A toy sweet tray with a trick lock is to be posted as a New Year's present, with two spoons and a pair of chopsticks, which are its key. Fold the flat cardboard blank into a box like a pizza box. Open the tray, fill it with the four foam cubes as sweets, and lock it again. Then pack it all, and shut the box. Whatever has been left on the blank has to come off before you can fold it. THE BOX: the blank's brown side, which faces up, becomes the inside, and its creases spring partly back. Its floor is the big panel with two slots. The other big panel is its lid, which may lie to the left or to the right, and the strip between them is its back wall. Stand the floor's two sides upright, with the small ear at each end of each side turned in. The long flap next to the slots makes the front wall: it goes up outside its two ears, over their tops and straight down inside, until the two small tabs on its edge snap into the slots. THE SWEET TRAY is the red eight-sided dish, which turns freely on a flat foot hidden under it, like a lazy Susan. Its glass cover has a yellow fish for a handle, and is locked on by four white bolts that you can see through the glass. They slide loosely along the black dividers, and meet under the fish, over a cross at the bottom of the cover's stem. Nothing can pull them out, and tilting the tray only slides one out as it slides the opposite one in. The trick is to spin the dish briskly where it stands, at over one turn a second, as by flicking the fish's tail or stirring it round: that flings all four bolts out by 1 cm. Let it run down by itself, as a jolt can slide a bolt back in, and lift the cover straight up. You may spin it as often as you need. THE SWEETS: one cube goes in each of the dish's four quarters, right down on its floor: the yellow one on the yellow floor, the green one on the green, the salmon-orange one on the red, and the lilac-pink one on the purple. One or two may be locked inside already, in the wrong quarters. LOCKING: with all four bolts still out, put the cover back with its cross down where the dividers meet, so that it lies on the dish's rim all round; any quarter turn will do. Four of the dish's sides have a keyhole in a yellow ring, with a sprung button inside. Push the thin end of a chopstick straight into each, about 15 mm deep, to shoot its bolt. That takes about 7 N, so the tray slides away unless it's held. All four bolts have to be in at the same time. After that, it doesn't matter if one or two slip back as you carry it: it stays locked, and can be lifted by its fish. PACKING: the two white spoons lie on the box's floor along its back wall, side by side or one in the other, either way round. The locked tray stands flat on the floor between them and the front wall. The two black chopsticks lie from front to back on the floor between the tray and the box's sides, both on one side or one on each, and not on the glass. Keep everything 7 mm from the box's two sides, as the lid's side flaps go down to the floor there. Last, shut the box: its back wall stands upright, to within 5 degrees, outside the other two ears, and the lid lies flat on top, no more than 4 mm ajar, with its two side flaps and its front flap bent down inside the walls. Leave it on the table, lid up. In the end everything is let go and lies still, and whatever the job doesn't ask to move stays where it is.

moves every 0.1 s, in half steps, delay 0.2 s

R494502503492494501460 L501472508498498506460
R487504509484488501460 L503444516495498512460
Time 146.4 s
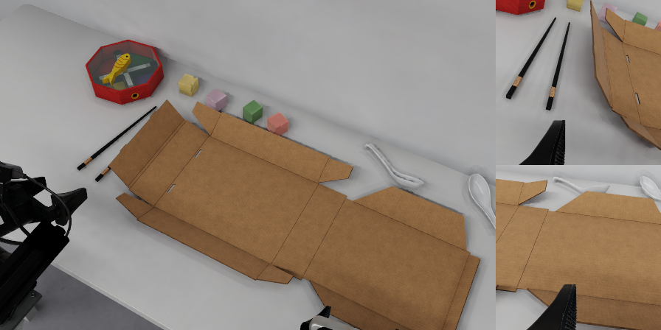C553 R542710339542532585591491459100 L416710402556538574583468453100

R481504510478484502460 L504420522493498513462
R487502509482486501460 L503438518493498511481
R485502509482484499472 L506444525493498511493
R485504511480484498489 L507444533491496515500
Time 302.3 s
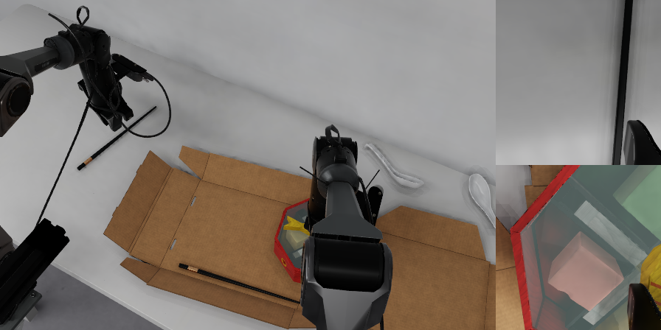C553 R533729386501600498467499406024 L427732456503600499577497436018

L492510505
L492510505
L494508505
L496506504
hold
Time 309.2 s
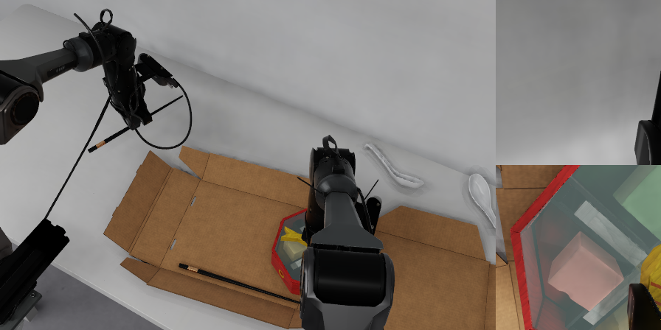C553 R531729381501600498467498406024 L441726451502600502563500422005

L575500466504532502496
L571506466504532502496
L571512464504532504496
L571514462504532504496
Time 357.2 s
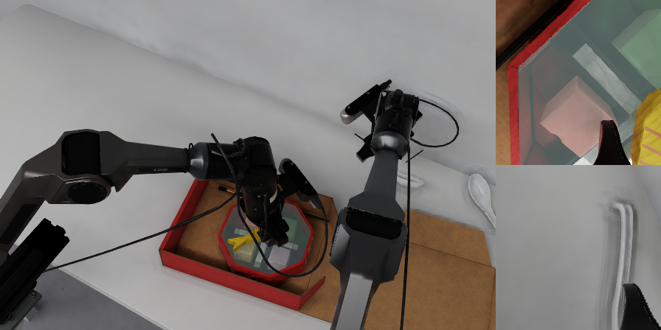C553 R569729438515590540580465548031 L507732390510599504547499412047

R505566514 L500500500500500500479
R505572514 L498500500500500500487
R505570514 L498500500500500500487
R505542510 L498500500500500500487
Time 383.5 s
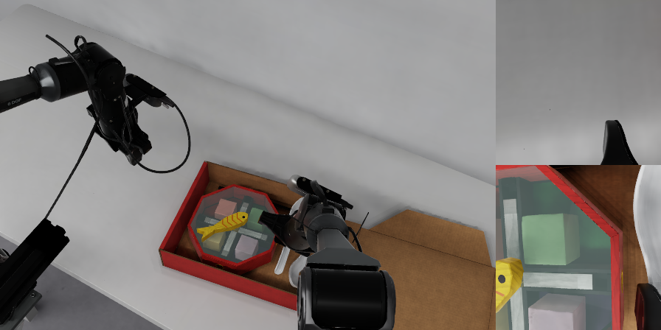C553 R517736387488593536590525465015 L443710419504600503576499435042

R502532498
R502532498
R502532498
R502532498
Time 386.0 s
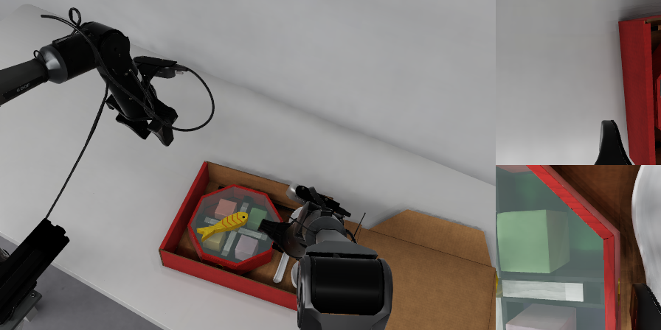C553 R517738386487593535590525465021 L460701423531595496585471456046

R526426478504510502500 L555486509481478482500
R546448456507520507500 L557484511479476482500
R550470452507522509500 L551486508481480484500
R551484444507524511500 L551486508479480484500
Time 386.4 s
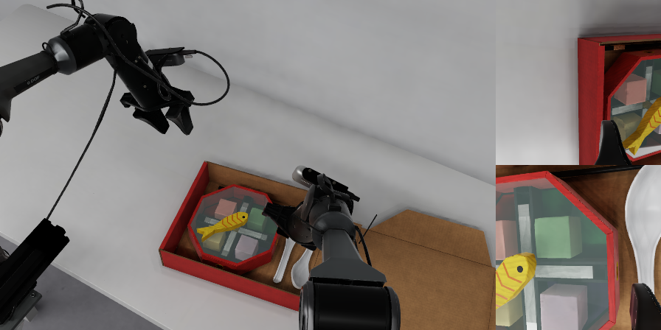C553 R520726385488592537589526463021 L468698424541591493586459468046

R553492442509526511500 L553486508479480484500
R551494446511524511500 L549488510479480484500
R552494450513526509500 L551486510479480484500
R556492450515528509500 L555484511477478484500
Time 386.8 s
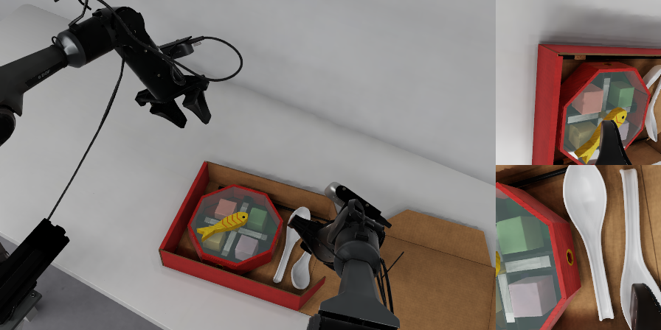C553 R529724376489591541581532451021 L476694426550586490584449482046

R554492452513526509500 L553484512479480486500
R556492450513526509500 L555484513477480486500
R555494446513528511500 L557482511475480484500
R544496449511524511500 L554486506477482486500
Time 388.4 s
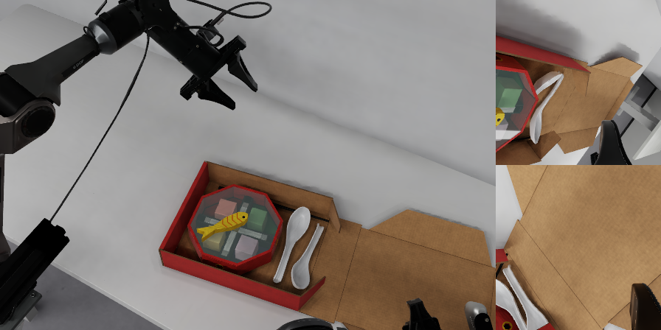C553 R566723339506578563527559424021 L498685432570569484571433523046

R524492476511514507500
R522490482512510505500
R519492484510508503500
R521492484510510503500
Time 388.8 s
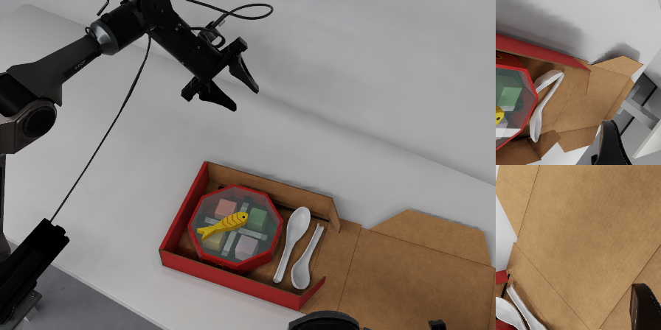C553 R572724331510575565513564424021 L498686431570569483571434523046

R517492487508508503500
R515492489508506503500
R513492491508506501500
R513492493508504501500
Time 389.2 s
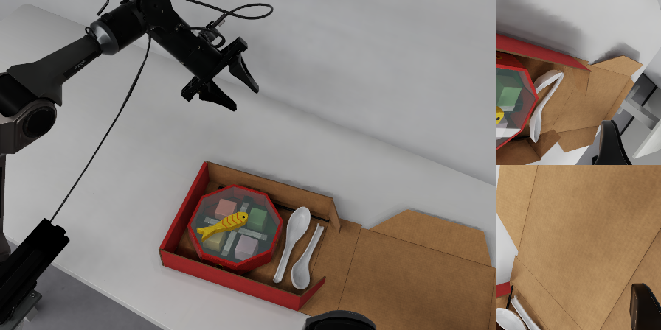C553 R574724328512574566507566425021 L498686431570569483571433523046

R513492493508504501500
R510492495508504501500
R508492499506502500500
R504492504506500500500
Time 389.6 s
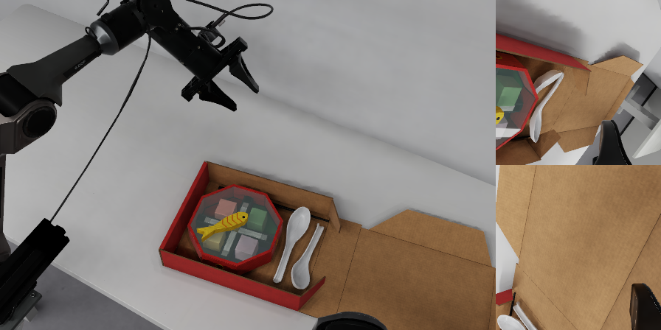C553 R577724325514573567503567426021 L498686431570569483571433523046

R501490506
R501490506
R501490506
R502494504
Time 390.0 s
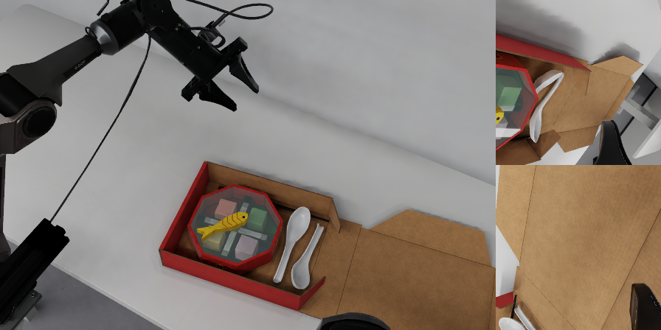C553 R577724325514573567503568426021 L498686431570569483571433523046

R500496502
hold
hold
hold
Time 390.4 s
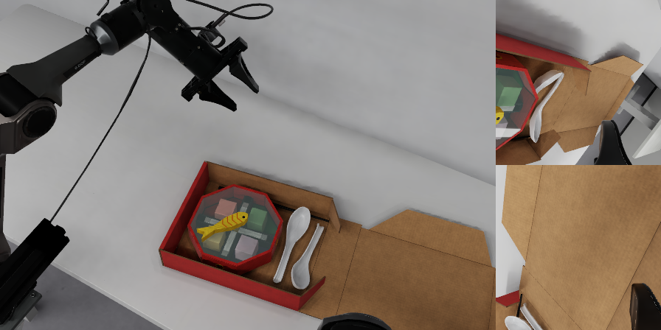C553 R577723326514572569503569428021 L498686431570569483571433523046

hold
R500500500500500500540
R500500500500500500540
R500500500500500500540
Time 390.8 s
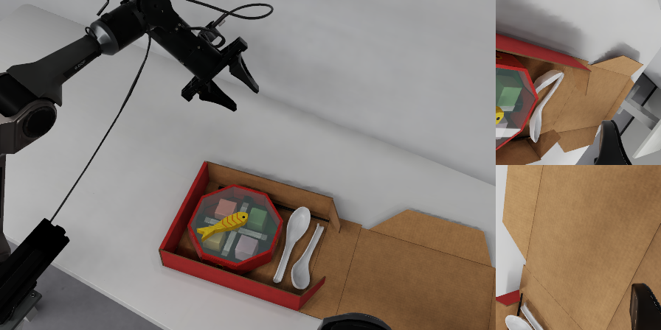C553 R577723326514571569503569428028 L498686431570569483571433523046

R500500500500500500540
R509526507512506503532
R517550513524510504515
R520556528524512506500
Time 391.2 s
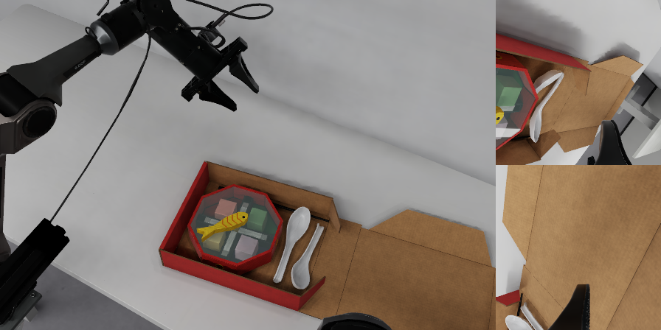C553 R578723326514570570502570429096 L498686431570569483571433523046

R521550536516510503500
R523536542506508500500
R518528552
R503494536498496500500
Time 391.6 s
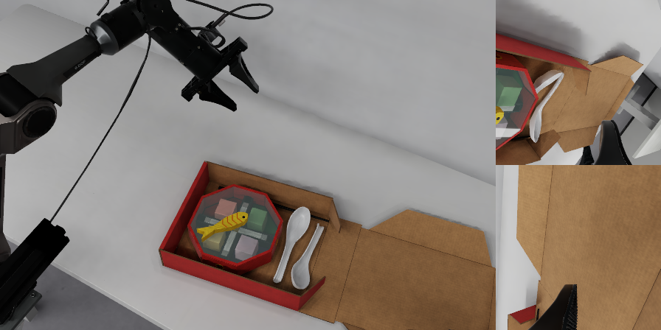C553 R581730330516562577497578438099 L498686431570569483571433523046

R490464519496492500500
R479436510496486496500
R471420510497482492500
R457412514492480481500
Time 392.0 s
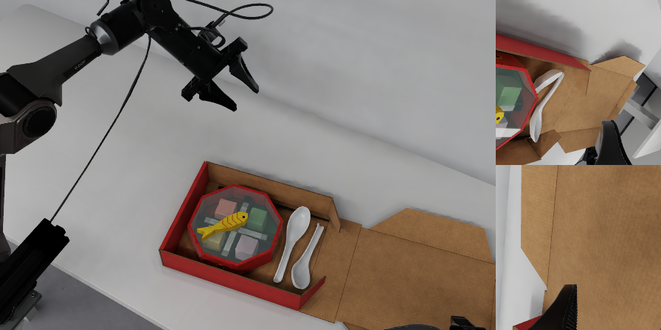C553 R583727335517562577499578438099 L498686431570569483571433523046

R446410518488480473500
R440416519487480465500
R436426519485482463500
R432438518483482462500
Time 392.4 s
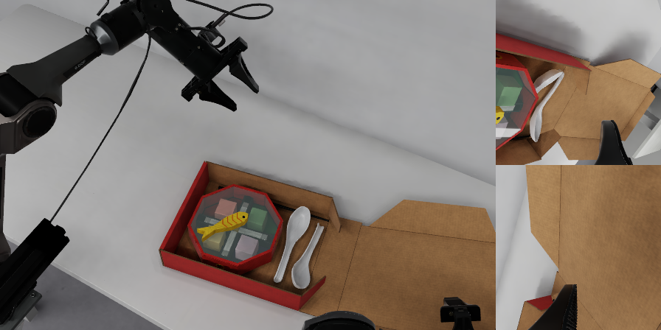C553 R577711338519563576517574435099 L498686431570569483571433523046

R430446518483480464500
R428452516481480466500
R429456514481480466500
R431456514481478466500
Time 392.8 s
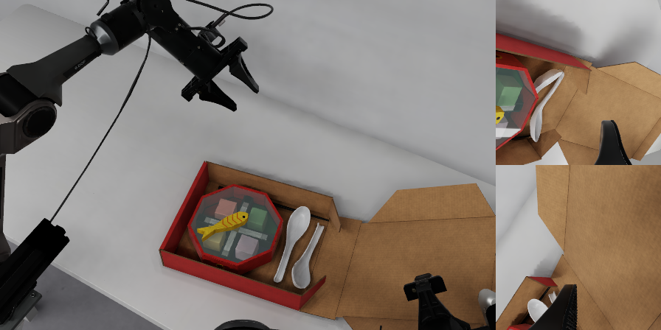C553 R566700341524564573541561433099 L498686431570569483571433523046

R435458513481476466500
R435460511483474466500
R435462509485472469500
R435462509487470469500
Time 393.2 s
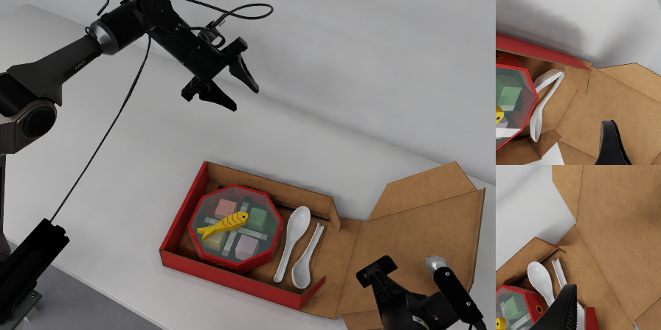C553 R553694344523567571560548436099 L498686431570569483571433523046

R437464509486470471500
R439466509492470473500
R443466511496470476500
R443468511500466480500
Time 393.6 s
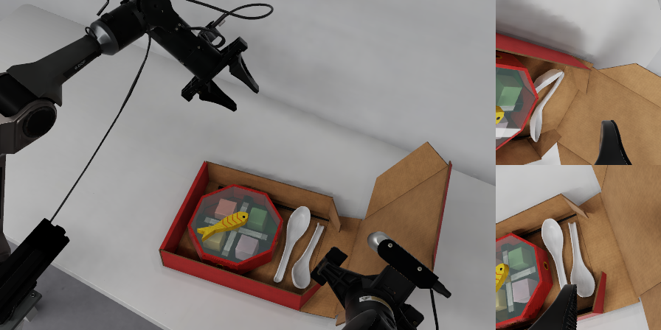C553 R537689346516571568581530450099 L498686431570569483571433523046

R443468513503464484500
R439474513501460488500
R435478513501458490500
R431484514501458490500
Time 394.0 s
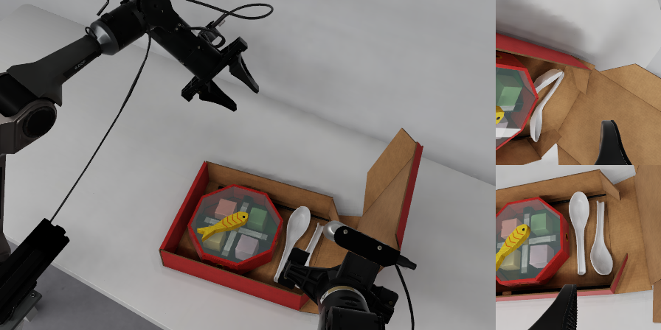C553 R527686347508572569592522466099 L498686431570569483571433523046

R429488514501458490500
R424494518503458492500
R420498519502456494500
R416504521504456496500
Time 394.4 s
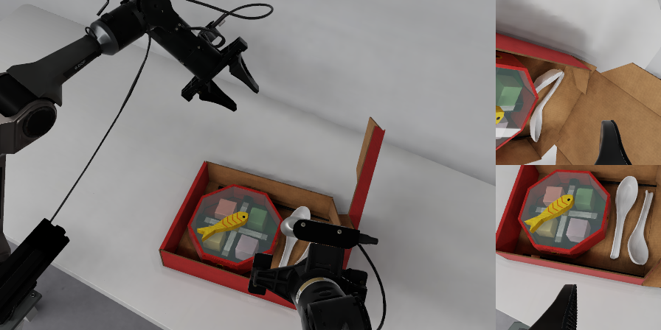C553 R514685348493574567598517491099 L498686431570569483571433523046

R412506525508456497500
R432500522510468501500
R432510522510472501500
R428524524510470499500
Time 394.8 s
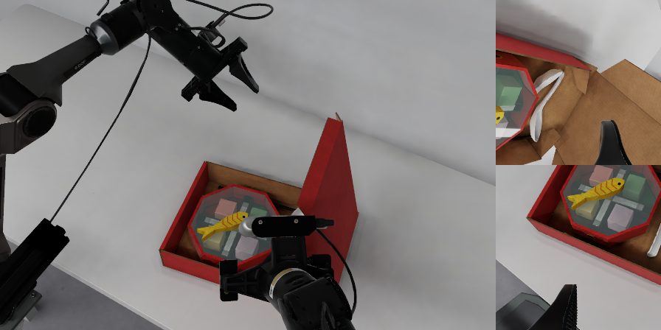C553 R502687349480575563598514515099 L498686431570569483571433523046

R424530524508470499500
R448518520508480499500
R456516518510484499500
R460516517510486499500
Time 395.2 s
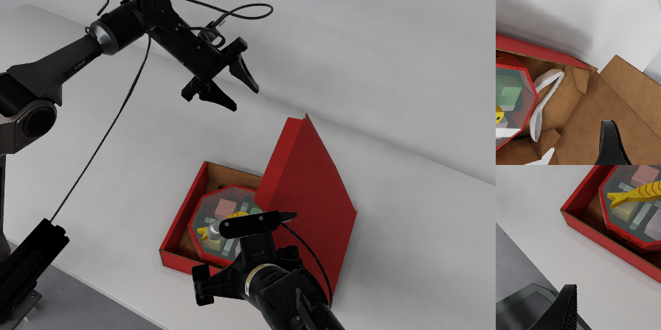C553 R490691352470575559594513530099 L498686431570569483571433523046

R460518517510486499500
R466514517508488501500
R471510516508490501500
R473508512508492501500
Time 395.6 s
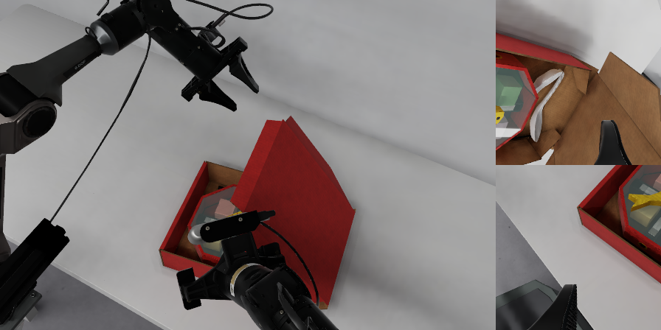C553 R486694353468575558592511537099 L498686431570569483571433523046

R475508510508492501500
R477506510508494501500
R479506510506494502500
R479506510506494502500
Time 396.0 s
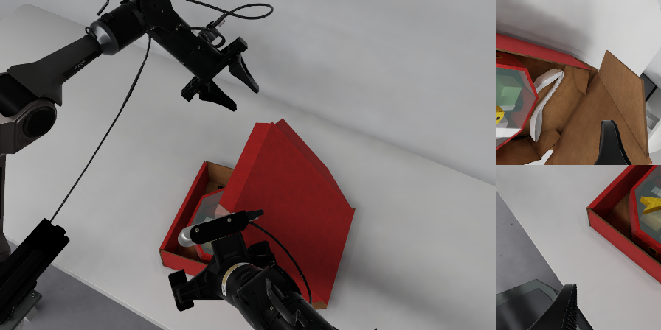C553 R482697354466575557591510541099 L498686431570569483571433523046

R483502509506494502500
R485500507506496502500
R488498505506496502500
R490498505506498502500
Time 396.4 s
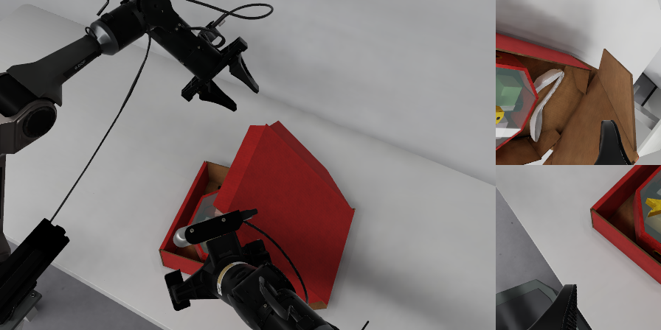C553 R481698355466575557590509542099 L498686431570569483571433523046

R490496505506498502500
R492496505506498504500
R494498505
R498498504
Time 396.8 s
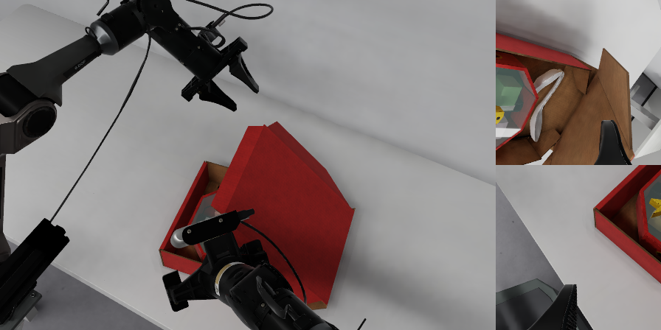C553 R480698355465574557590509543099 L498686431570569483571433523046

hold
hold
hold
hold
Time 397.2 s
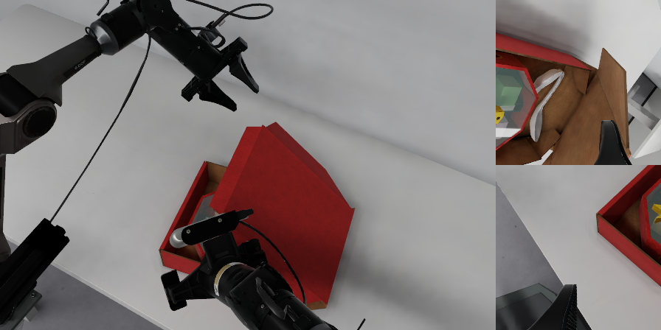C553 R479698355464573558589510544099 L498686431570569483571433523046

L520520496
L539540491
L549550490
L547550492
L539544495
L532536497
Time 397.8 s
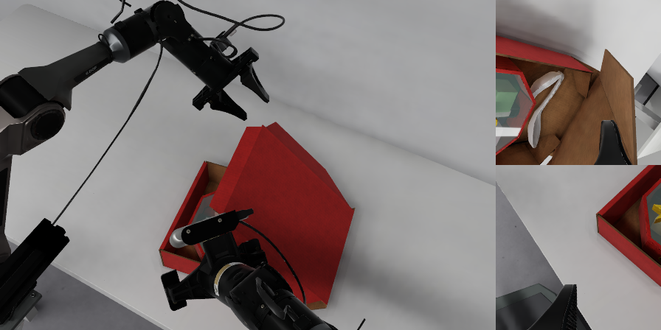C553 R479698355464573558589510544099 L505692429570569482572434523046

L522524500
L518520499
L516518501
L516516501
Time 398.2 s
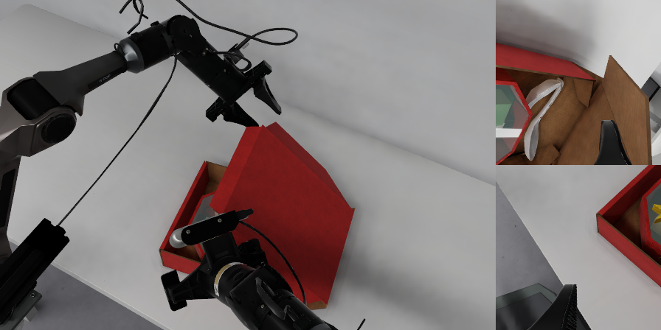C553 R479698355464573558589509544099 L509696428570569482572434523046

L516514499
L514512501
L516510501
L514510501
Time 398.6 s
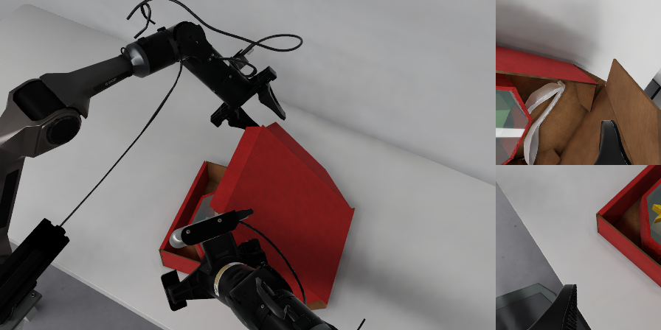C553 R479698355464573558589509544099 L511699427569570482572435523046

L510506503
L506500504
L504500504
L504500504
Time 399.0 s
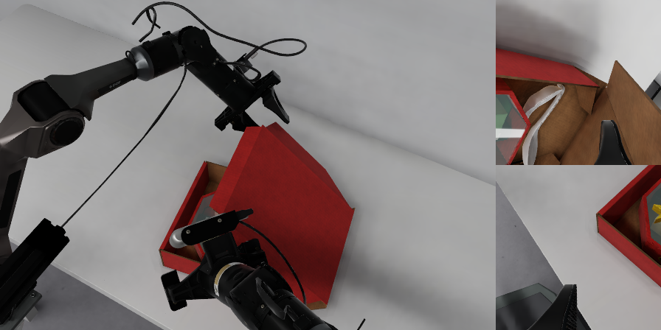C553 R479698355464573558589509544099 L512701427569570482572435523046

L504500504
hold
hold
hold
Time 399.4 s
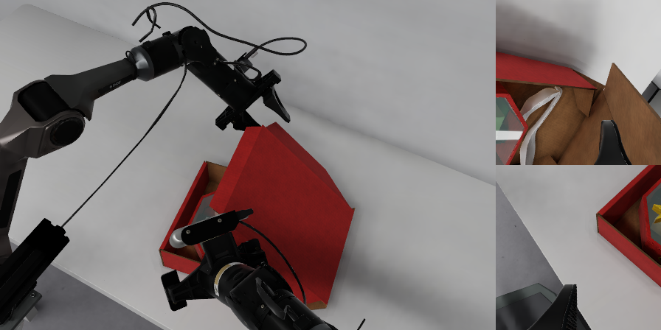C553 R479698355464573558589509544099 L513701427570569483571434523046

hold
L500498500500500500460
L500498500500500500460
L500500500500500500469
L500500500500500502489
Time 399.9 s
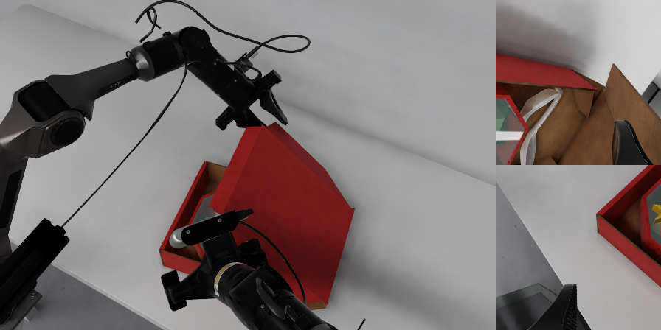C553 R479698355464573558589509544099 L513701427570569483571434523011

R496504504502506496500
R490508505503510492500
R487514511505518486500 L490502499490490505500
R487520517507522483500 L482502499479480508499
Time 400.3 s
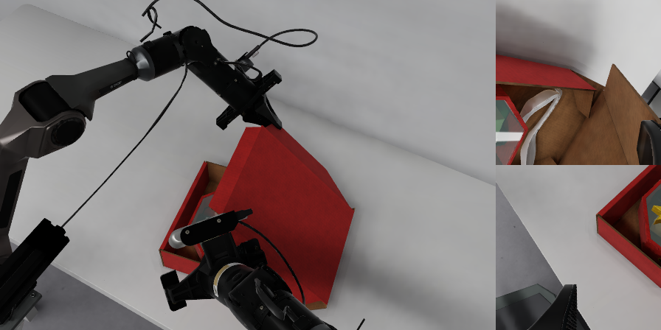C553 R478698355465572560590508543099 L513701427570569483571434522003

R488514521505522486500 L476504496471472512499
R490508523503518492500 L470502496467468513499
R490504523500514494500 L468498493467468513499
R488502521500512496500 L466496493467468513499
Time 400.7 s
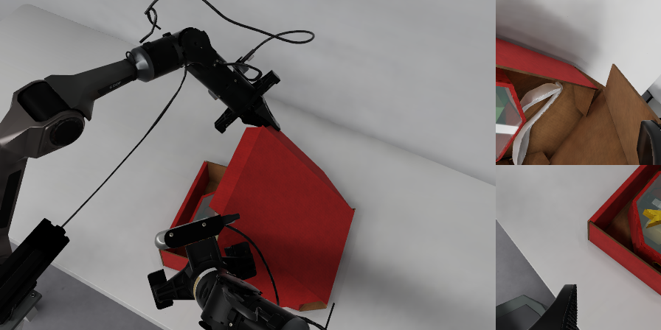C553 R476700357475572564594502534099 L512702427569570483571439536003

R488502521500512496500 L464494493469468511499
R488502523500512496500 L464492495469468511499
R488502525500512496500 L464490493469468511499
R490502525500512496500 L465490491469468513499
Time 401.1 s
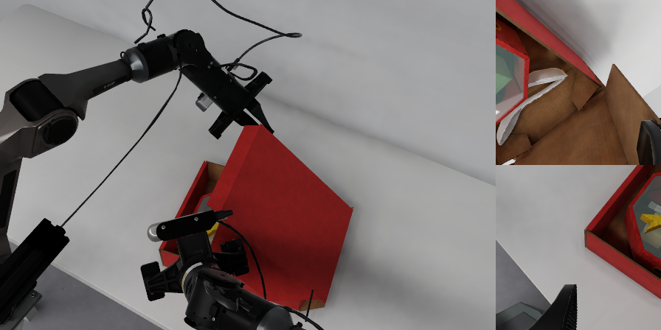C553 R474701360479573565596501529099 L508703426567572482566453558003

R490500525500512496500 L465488491467468513499
R492500525500510496500 L465488489469468513499
R494500528502510496500 L465486485469468511499
R494500528502510494500 L465484483469468511499
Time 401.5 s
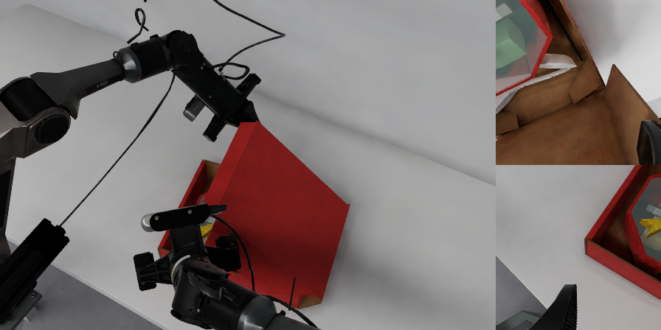C553 R472701363483573566597502523099 L505704425566573482556469577003

R498500528502512494500 L469486481469470511499
R502500526502514494500 L474486480467470511499
R506500527500514496500 L476486476467470511499
R510500525500514496500 L480486476467468513499
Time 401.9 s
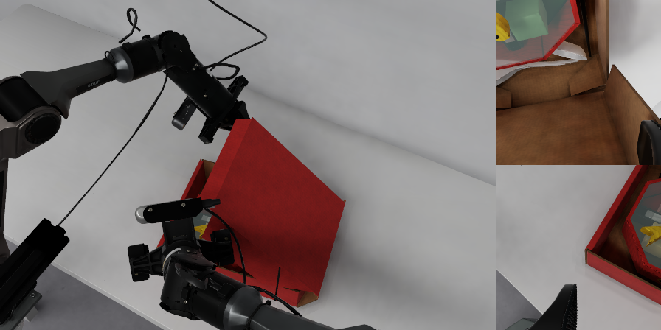C553 R470701367486573567598502518099 L501703422564575481541488590003

R508502521500510494500 L482490480475478508499
R509506517502508494500 L483494489484490501499
R503518516502506494500 L478508494491496491499
R497528516502506494500 L474522496489500483499
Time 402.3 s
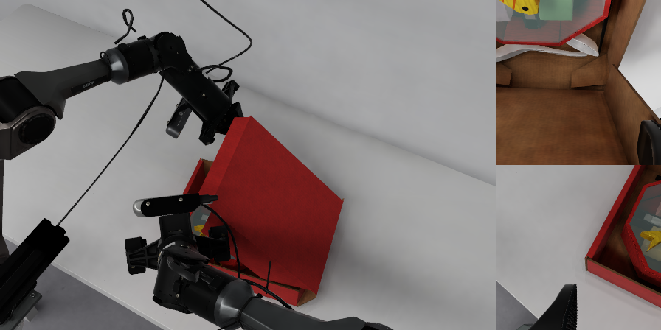C553 R469701369488574567599502515099 L499703421563575480528502596003

R491538515502504494500 L474530498490502479499
R487542515 L476532500490504477499
R489540513 L476532498490504477499
R491538511 L480530496492504479499
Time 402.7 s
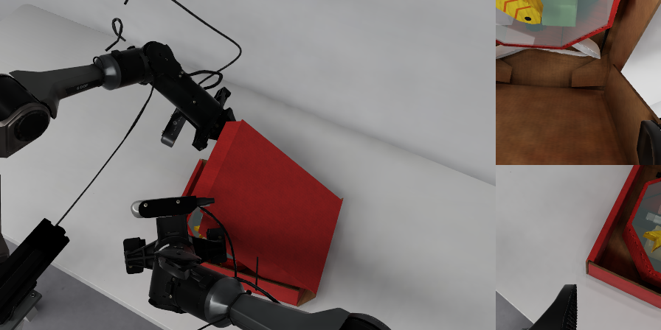C553 R468705370490573567599502513099 L496708421570568478527504596003

R495534510 L484528495492504481499
R499526510 L488520495493504485499
R501522508 L491516493493504487499
R501520508 L493514491493504489499
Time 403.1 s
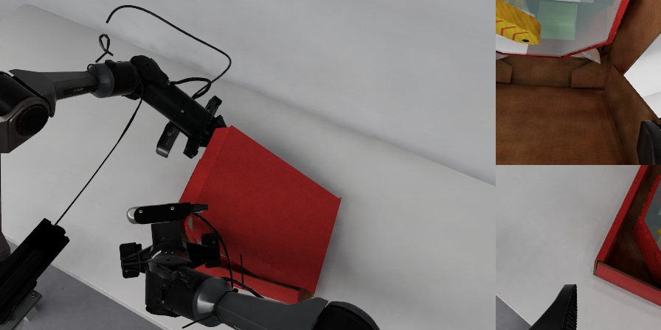C553 R465711371490573567599502513099 L493713422577559475528504596003

R501520506 L493514491493504489499
R501520508 L493514491493502489499
R501520508 L491516491493502489499
R503516506 L493512491493504491499
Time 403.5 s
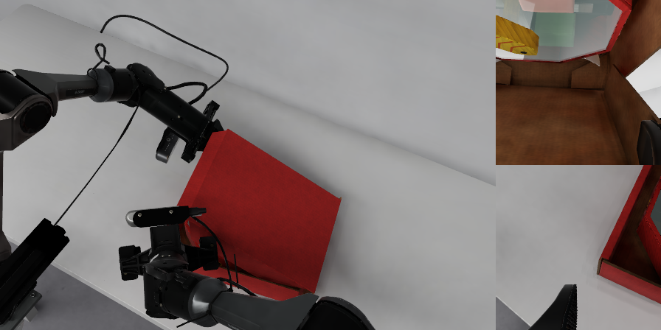C553 R464714372490573567599502513099 L493716423580555474528504596003

R503510506 L495506490494504496499
R505506506 L495500490494504498499
R506504504 L495500490494502498499
R506504504 L495500490494502498499
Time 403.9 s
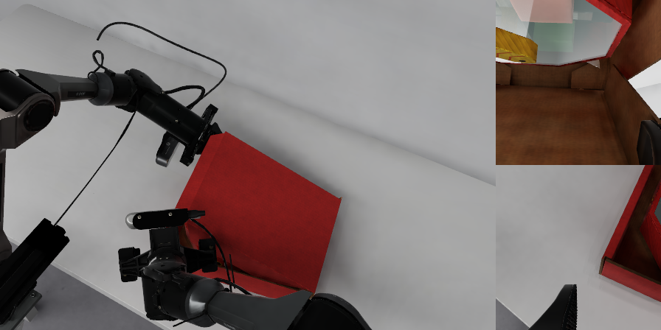C553 R464716372490573567599502512099 L492718423581553474528504596003

R505504506 L495500490494504498499
R506502504 L495498490
R504502504 L497496490
L497496490
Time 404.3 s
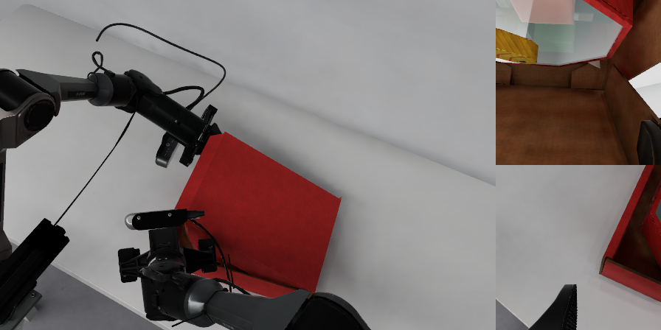C553 R464716372491573568599501513099 L492718423581552474528505596003

L499496490
L499496492
L499498492
L500498494
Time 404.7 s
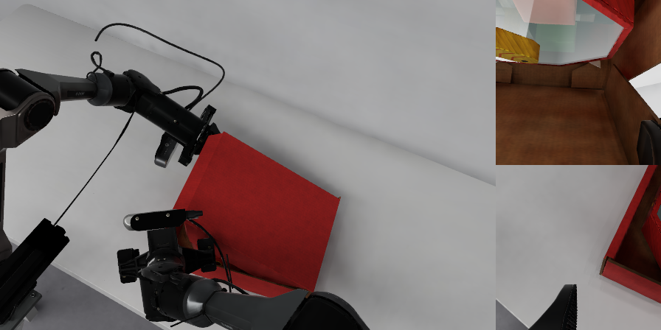C553 R464716372490573568599500514099 L492718423581551473528505596003

L500498494
L500498494
L500498494
L500498494
L500498494
L500498496
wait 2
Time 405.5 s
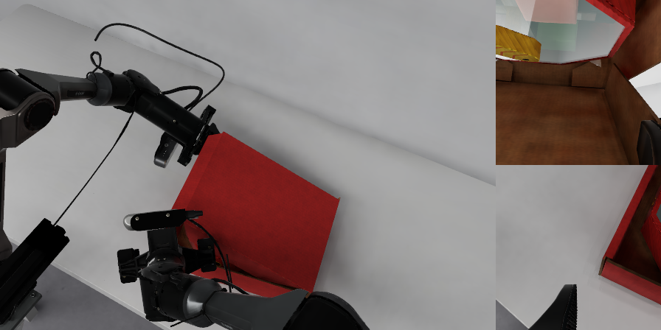C553 R464716372491573568599500514099 L491718422581551472529506596003

hold
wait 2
R506480476498500500500 L500500498502500500539
R510462455498498500500 L500500498502500500539
R509450439 L501502508504496502527
